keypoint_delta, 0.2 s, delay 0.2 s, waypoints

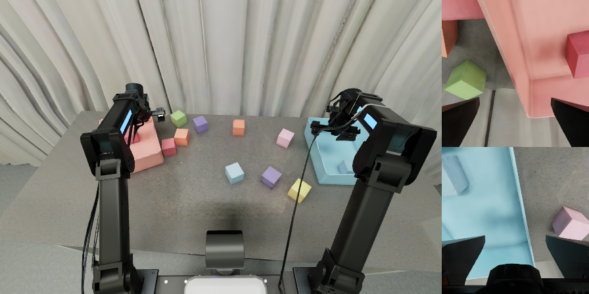R 425 604 501, 8 96 28, -97 1 26, 83. L -344 614 628, -9 85 51, -99 -1 -16, 83. Camera 759, -2 80 60, 100 2 0

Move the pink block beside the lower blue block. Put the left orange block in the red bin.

R394536564526489489539490545 L602510506519508508530509464
